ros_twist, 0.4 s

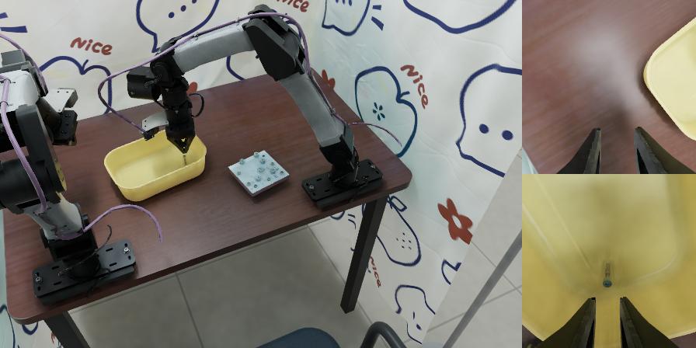R 233 20 71, -2 -1 -100, 97 -24 -1, 17. L 252 276 164, 37 -20 -91, -47 -88 0, 24. Camera -623 190 828, 64 -29 -71, -41 -91 0

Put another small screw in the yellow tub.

right_twist: {linear: {x: -0.132, y: -0.205, z: 0.037}, angular: {x: 0.00, y: 0.00, z: -0.30}}
right_gripper: {position: 0.016}
left_twist: {linear: {x: 0.000, y: 0.000, z: 0.000}, angular: {x: 0.00, y: 0.00, z: 0.00}}
left_gripper: {position: 0.024}
